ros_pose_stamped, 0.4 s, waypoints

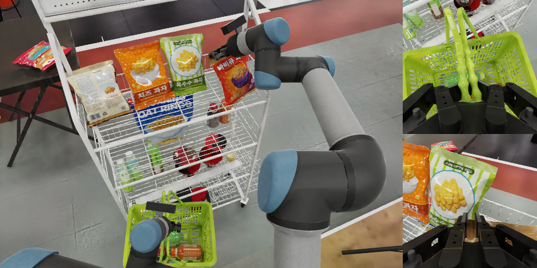R 946 -337 1082, 71 35 -61, 44 -90 0, 12. L 563 5 701, 41 -23 -88, -50 -86 0, 0. Camera 160 24 1656, 60 -23 -77, -37 -93 -1
right_pose: {position: {x: 0.9455, y: -0.3366, z: 1.0824}, orientation: {x: -0.873, y: -0.202, z: -0.432, w: 0.102}}
right_gripper: {position: 0.0122}
left_pose: {position: {x: 0.5626, y: 0.0046, z: 0.7010}, orientation: {x: 0.936, y: -0.254, z: 0.234, w: 0.062}}
left_gripper: {position: 0.0003}

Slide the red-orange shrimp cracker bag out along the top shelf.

right_pose: {position: {x: 0.9324, y: -0.3376, z: 1.0919}, orientation: {x: -0.871, y: -0.225, z: -0.423, w: 0.110}}
left_pose: {position: {x: 0.5627, y: 0.0046, z: 0.7011}, orientation: {x: 0.936, y: -0.254, z: 0.234, w: 0.062}}
left_gripper: {position: 0.0004}
